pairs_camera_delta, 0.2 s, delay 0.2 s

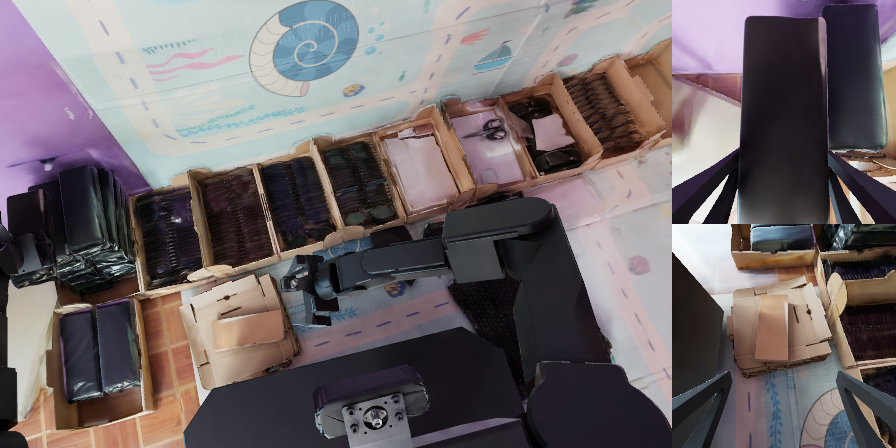R -86 155 1010, -70 37 61, -17 -92 35, 99. L -600 51 949, -17 -12 98, 96 -26 13, 72. Camera 1182, 0 -36 -93

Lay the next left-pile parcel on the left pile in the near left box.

R: position x=+0 y=+0 z=+0 grip=+1 | L: position x=+19 y=+58 z=-28 rotation rx=-0.4 ry=-1.5 rz=+2.4 grip=-41
